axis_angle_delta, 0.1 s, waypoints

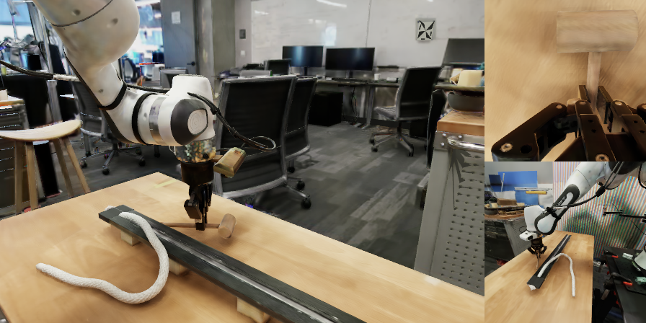R 700 99 37, 2 -1 -100, -87 -49 -2, 11. Camera 222 -454 430, 71 63 -31, 66 -75 -1

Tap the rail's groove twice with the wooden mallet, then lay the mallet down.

position: -0.6 0.0 7.5; rotation: 0.26 0.96 0.06 1.3; gripper: 0.0
